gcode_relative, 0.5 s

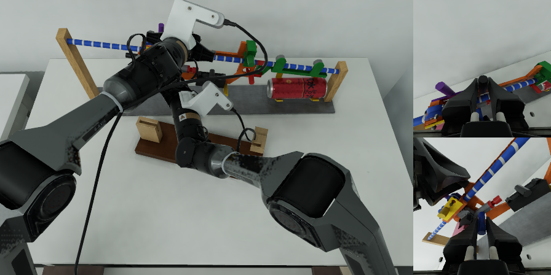R 475 79 144, 96 24 -15, 1 -57 -82, 14. L 533 47 220, 85 -16 -50, -27 -95 -17, 18. Camera -4 -7 705, 50 2 -87, 1 -100 -1

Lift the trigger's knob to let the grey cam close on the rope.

T1 G91 G1 X-1.6 Y2.2 Z3.5 A0.0 B-0.4 C0.3 S28.4
T2 G91 G1 X0.3 Y-0.4 Z-0.1 A0.0 B0.0 C0.0 S0.0
